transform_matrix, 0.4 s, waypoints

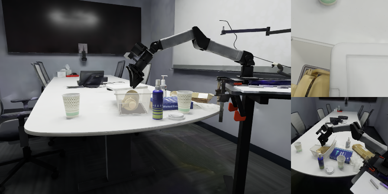R 625 165 139, 57 32 -76, 55 -83 6, 51. Camera 308 1168 265, 23 -96 -18, -97 -24 0
matrix: 0.611 0.547 0.572 0.625 0.448 -0.835 0.320 0.165 0.653 0.060 -0.755 0.139; gripper: 0.051

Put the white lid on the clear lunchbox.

matrix: 0.608 0.552 0.571 0.625 0.446 -0.832 0.330 0.166 0.657 0.054 -0.752 0.138; gripper: 0.050
